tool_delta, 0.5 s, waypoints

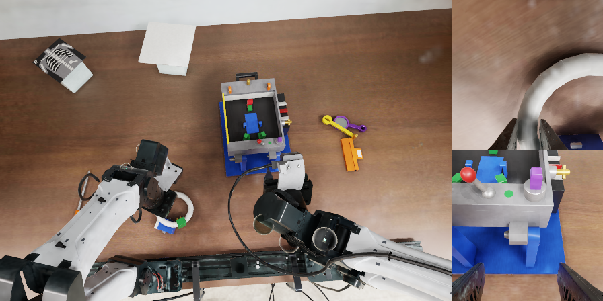R 119 671 170, -8 58 81, 100 1 9, 50. L -184 760 109, -3 100 -1, 90 2 -43, 16. Camera 791, -1 95 31, 100 1 0

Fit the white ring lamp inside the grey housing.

R500500500500500500501 L511496446502507500484
